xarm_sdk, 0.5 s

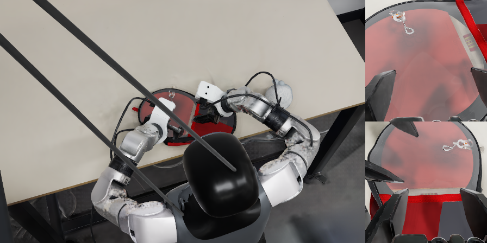R 331 -84 60, 41 60 -68, 82 -57 -1, 53. L 339 -7 35, 48 -54 -69, -74 -67 1, 77. Camera -238 158 1187, 44 -15 -89, -33 -94 0
right.set_servo_cartesian([331.4, -84.3, 59.9, -179.0, -46.8, 54.3])
right.set_gripper_position(548)
left.set_servo_cartesian([338.9, -7.0, 35.2, 179.2, -46.2, -47.4])
left.set_gripper_position(798)

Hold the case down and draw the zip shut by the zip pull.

right.set_servo_cartesian([376.2, -53.5, 65.5, -179.6, -45.8, 22.6])
right.set_gripper_position(393)
left.set_servo_cartesian([332.8, -2.1, 21.2, 178.9, -47.9, -48.4])
left.set_gripper_position(811)
